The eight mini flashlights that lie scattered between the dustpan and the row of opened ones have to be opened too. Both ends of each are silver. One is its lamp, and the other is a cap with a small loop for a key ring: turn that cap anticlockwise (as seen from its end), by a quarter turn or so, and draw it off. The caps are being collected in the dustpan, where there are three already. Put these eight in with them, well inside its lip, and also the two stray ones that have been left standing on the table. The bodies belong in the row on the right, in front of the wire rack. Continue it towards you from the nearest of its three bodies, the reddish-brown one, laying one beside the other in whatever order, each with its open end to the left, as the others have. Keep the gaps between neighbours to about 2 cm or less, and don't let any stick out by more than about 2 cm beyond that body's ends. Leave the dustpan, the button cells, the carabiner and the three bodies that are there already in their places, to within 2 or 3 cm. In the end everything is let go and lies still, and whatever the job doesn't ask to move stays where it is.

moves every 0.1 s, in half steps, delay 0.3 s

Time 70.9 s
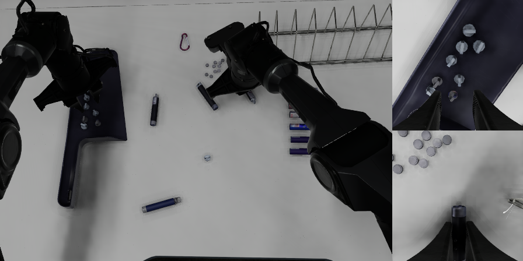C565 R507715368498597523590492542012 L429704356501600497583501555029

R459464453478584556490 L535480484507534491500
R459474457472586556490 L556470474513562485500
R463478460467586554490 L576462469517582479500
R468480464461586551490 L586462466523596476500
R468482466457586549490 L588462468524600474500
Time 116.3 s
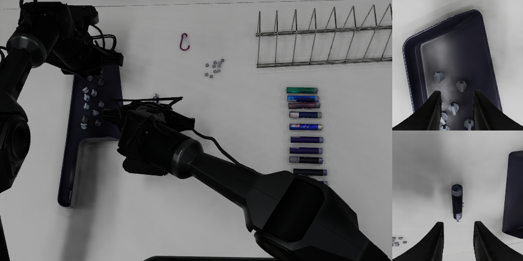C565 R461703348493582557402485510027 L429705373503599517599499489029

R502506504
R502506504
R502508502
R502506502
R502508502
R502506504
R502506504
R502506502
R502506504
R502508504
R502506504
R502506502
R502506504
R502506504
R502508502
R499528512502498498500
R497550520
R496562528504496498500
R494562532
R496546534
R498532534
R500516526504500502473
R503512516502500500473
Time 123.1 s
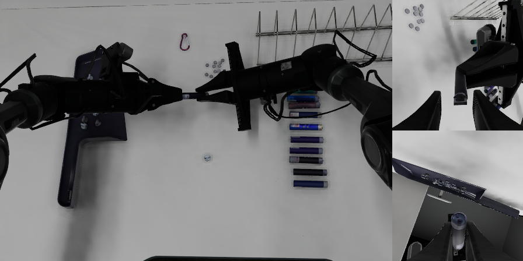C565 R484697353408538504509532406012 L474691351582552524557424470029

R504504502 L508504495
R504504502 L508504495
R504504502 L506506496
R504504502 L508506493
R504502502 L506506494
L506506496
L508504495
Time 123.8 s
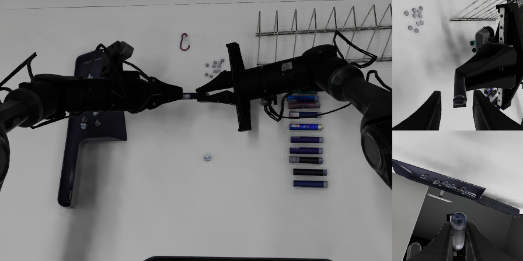C565 R484697353407538504509530405012 L474691351582551525557424470029

L508504495
L506504496
L508506493
L506504496
L506504496
L506504496
L506504496
L506506496
L506504496
L504502498
L504500498
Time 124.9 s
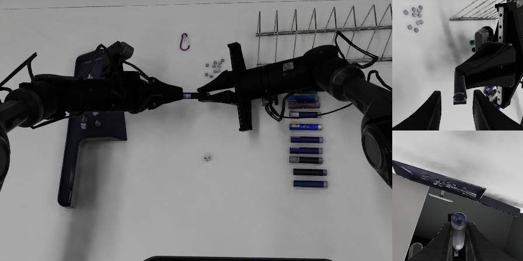C565 R484698354407538504508530405012 L474691351582551524556423470029

L504500498
L504500498
L504500498484490495500
L504500498469480490500
L504500498439462480500
L502500498418450475500
L500500498398438471500
L500500496390432467500
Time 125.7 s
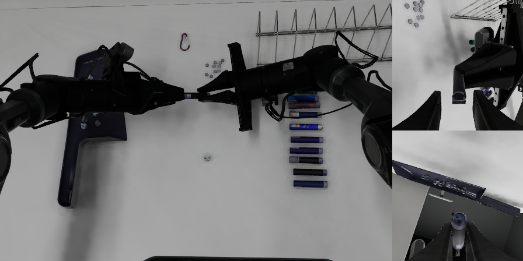C565 R484698354407538504508530405012 L475692351583550524554417486029

L500500498386430467500
L500500498386428467500
L498498500392432471500
L498498500400438472500
L498498500424452479500
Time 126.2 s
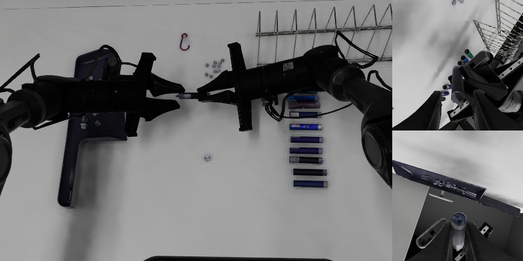C565 R484698354407538504508530405012 L476691351583550524523430567029

L498498498445464486500
L498498498470480494479
L498500498486490499479
L496502500496496502490
L498502498
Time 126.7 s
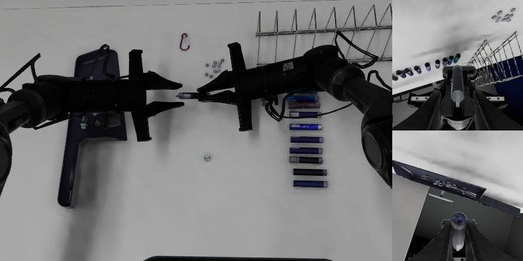C565 R484698354407538504508530405012 L476691351583550524490471595024

L498502498
L498502498
L498502498
L498502498
L496502498
L498502498
L498502498
hold
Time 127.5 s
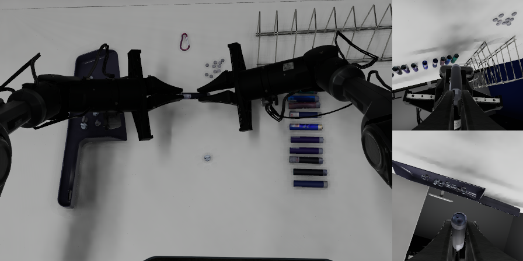C565 R484698353407537504508530405012 L476691352582551525487474596007

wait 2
L500504500
L504504500
L506506502
L510508503
L510508503
L508506503
L508506503500500498493
L506506504498500498493
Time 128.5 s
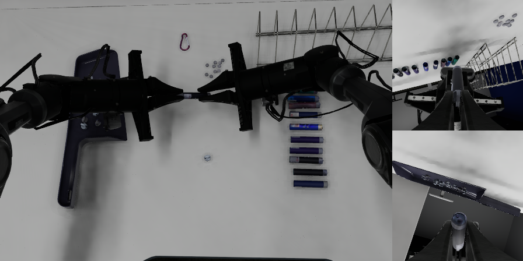C565 R485698354407537504508530405012 L476691351582552525487474596007

L506506502
L508506501
L506506502
L504504500479488491498
L500502498459476487498
L498500498428456477498
L498500498410444470498
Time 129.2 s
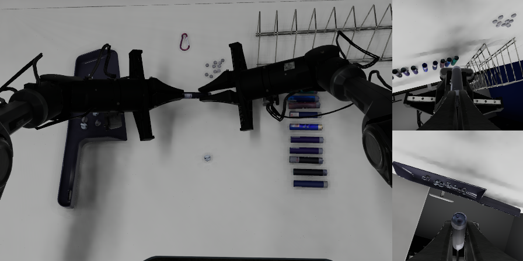C565 R485698354407538504508530405012 L476691352581552525486475596003

L498500498398438467498
L498500496396436467498
L496498496394436467498
L496496496394436467498
L494494496410446472498
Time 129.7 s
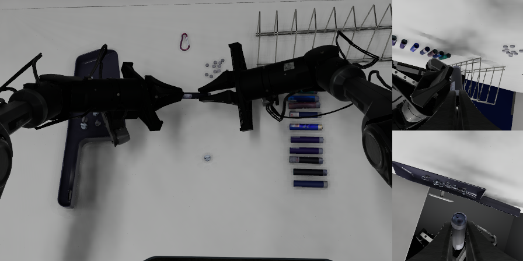C565 R485698354407538504508530405012 L475691352581552526452534581003

L492494497426456475498
R504500502 L486488493457474485498
R506502504 L479482489479488491498
R529506488498502494490 L462480497500498502498
R552508473497504490490 L448482505513502509498
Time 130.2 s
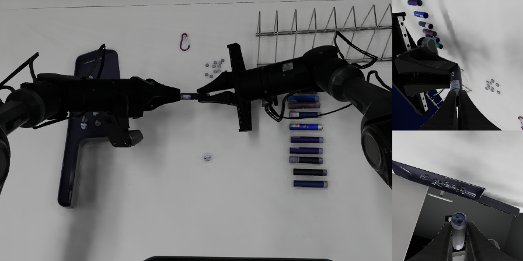C565 R484698353407537503508530405012 L474692351580554526441576527003

R586512440493508478490 L431494523536512528498
R607514419490508469490 L422506537553520547498
R620518402485508461490 L421514547564532562498
R623522396481510457490 L423514555567538568498
R625526394479512453490 L427514555563546570498
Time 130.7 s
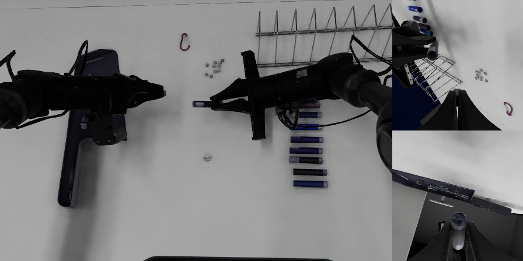C565 R495698345411545505507524403012 L464689353575559530434564538002

R627528391477514453490 L431514553557552572498
R627530391477516455490 L433516550551556575498
R625532392477518457490 L433520550545560575498
R610534405480518463490 L433526548539564576498
R593534418484516471490 L437528548533566576498
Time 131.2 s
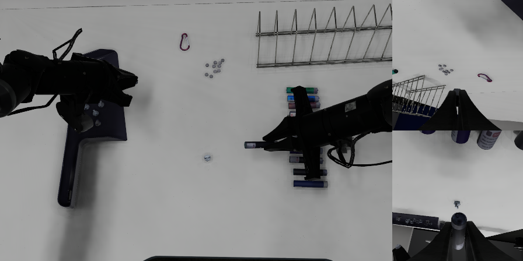C565 R520701324428569504504509401012 L450691363553576538437506577002

R566536442489512481490 L439528548527570574498
R545538459493508486490 L437530548523574575498
R527538478497504492490 L435532550515578573498
R515538489 L433534548507578574498
R508538493 L435538548500574568498
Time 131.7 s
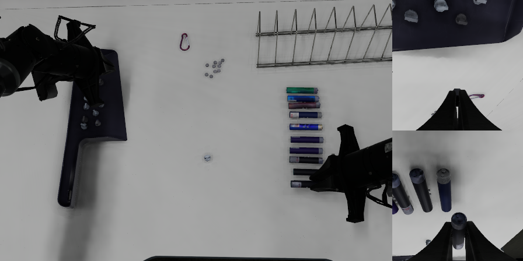C565 R536706309441581503493499400012 L438695372529588537486465593003

R506540494 L435540546496570562498
R505538492 L448542533495552544498
R505538492 L463542522494534528498
R505530492 L479540511495518514498
R505522490 L486538507499508508498
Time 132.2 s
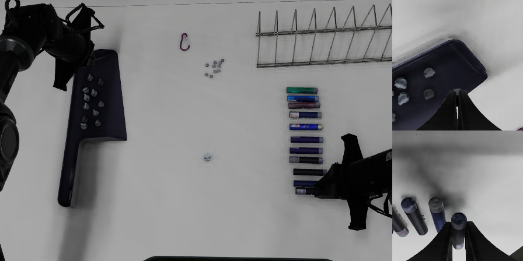C565 R538711308443582504493500400012 L427702381508595531542469585003

R505514490496500498514 L490534505
R503512490496500498507 L492532507
R503498490 L494528504
R503484490 L494526504
R509460487 L494520504
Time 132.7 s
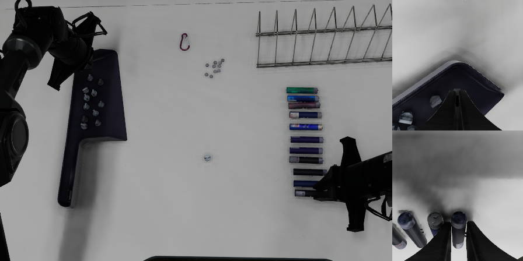C565 R538714308443582505493501400021 L425709382503596528553475581003

R513440485496494498500 L494518504
R537420478496494500521 L494514502500502500514
R558406468496494498521 L494510502500502500511
R564422466496498498511 L494500502500502502507
R556444468496500498500 L496490502
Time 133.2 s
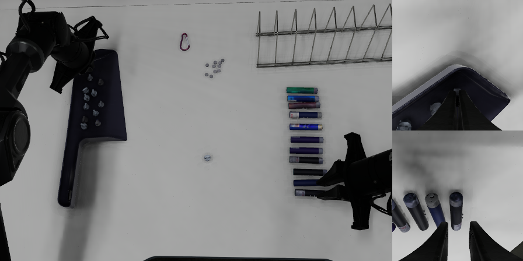C565 R540705308443582504493501400029 L424711382503596528553475581005

R535474478 L509474491498508502500
R517490485 L521456481498514504500
R507498491 L557452452495536508514
R506500494 L589460426491556511514
R504502494 L610476407487576515508
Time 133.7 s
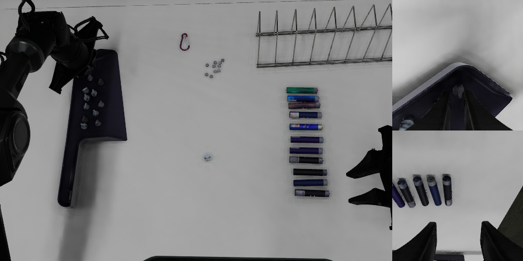C565 R549694304442582504493500400040 L425709381503596527555476580013

R506502494 L618484400485586517500
R506502496 L618488398485594517500
R504502494 L616490398485598517500
R504502494 L614492398485602517500
R504502494 L612496400485602517500
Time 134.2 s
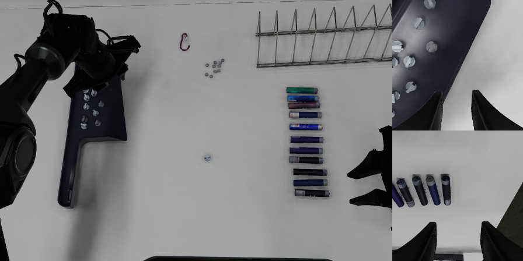C565 R549694304442582504493500400040 L447702363506598517589487545026

R504502494 L612498398487602515500
R504502494 L612500398487602515500
R504502496 L606504401487596513500
R504502496 L604506405489590511500
L580514431493568509500
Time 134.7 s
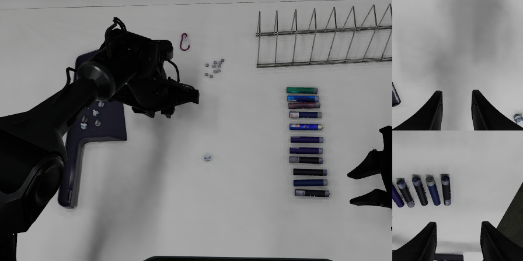C565 R549694303443582504493500400040 L471701343504600504597497476026

L557524450494548506500
L528520476496526504500
L510514493498512502500
L500506502
L498504504
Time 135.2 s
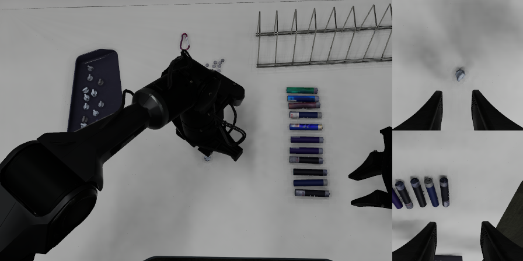C565 R549694303443582503493499400040 L487703327500600497576498435026

L498504506
L498504506
L498504506
L498504506
L498504506
L496504504
L496504502
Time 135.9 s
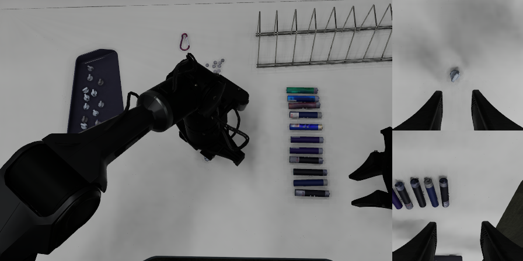C565 R549694303443582503493499400040 L487703327500600497575498434026

L498502500
hold
L498528502
L496554502
L496570502
L496574504
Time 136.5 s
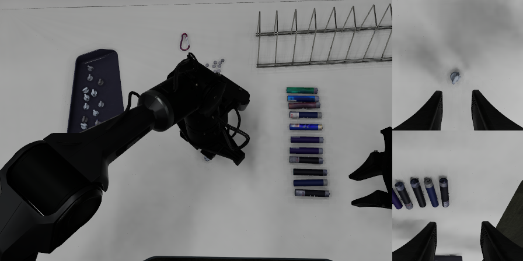C565 R549694303443582503493499400040 L487704328499600497575499434026

L496560504
L498546504
L498528502
L498522500
L496522498500500502473
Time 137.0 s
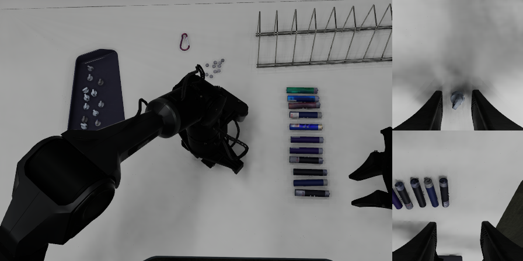C565 R549694303443582503493499400040 L487715328499600497575499434026

L496520496498500502473
L494520494498500502487
L494518494498500502490
L484498503498496502490
L475476510498492502490
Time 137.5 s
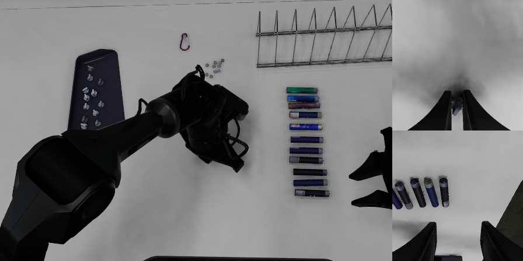C565 R549694303443582503493499400040 L487715329500600498575499433011

L442460540500480500490
L414446570504470498490
L394446595510462493490
L387454604512460493490
L385464604514460493490
L385470606514462493490
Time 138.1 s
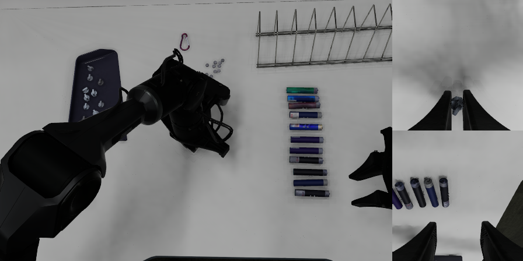C565 R549694303443582503493499400040 L476710338500600499583499444011

L385476606516462493490
L385484606516464493490
L384494602514466495490
L386500600512466495490
L403504587510472497490
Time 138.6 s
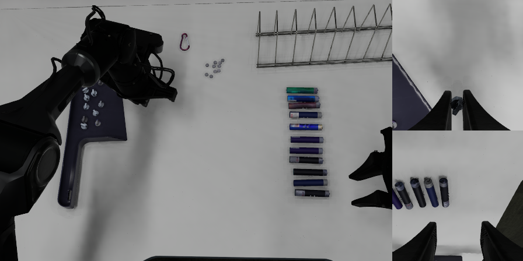C565 R549694303443582503493499400040 L451704360503600509595500470011

L419508571506478498490
L445516548504484498490
L466522530502490498490
L487526515
L497528508
